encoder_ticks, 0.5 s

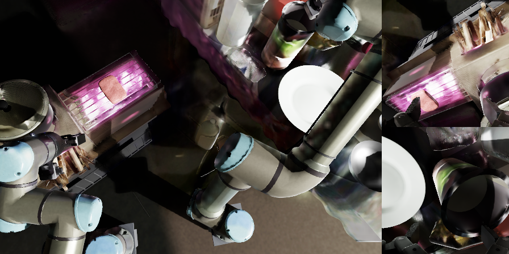R joints 53 -73 28 -68 -94 40, 541 -523 659, 27 -29 -92, 95 25 20, 88. L joints 72 -126 112 -103 -83 -14, 372 300 425, 46 -1 -89, 3 100 0, 87. Camera 73 1 1214, 33 -13 -94, -17 -98 8
2647,1216,2365,1279,974,2501,88,2863,611,3325,877,1102,1884,87

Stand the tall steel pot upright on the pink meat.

2651,1125,2605,1130,973,2504,88,2863,611,3325,877,1102,1884,87
